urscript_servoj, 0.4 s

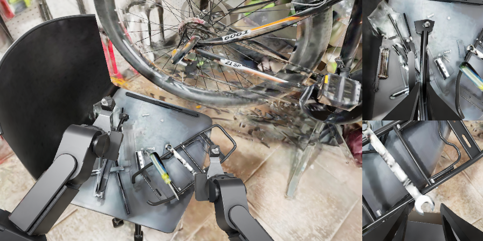R joints -17 11 35 -95 -22 -35 71, 444 -89 35, 46 16 -87, 5 -99 -15, 45. L joints 40 -27 -43 91 43 19 -76, 528 157 144, 44 -19 -88, -33 -94 4, 9. Camera 156 42 826, 53 -9 -84, -8 -100 5
servoj([-0.2972, 0.1997, 0.6131, -1.6530, -0.3775, -0.6068, 1.2397]) # right
rq_move(140) # right
servoj([0.6982, -0.4674, -0.7464, 1.5915, 0.7439, 0.3392, -1.3297]) # left
rq_move(231) # left

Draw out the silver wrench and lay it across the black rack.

servoj([-0.2661, 0.2511, 0.6286, -1.8007, -0.3363, -0.6643, 1.2979]) # right
rq_move(128) # right
servoj([0.8484, -0.3763, -0.9222, 1.4767, 0.7710, 0.2792, -1.3972]) # left
rq_move(255) # left
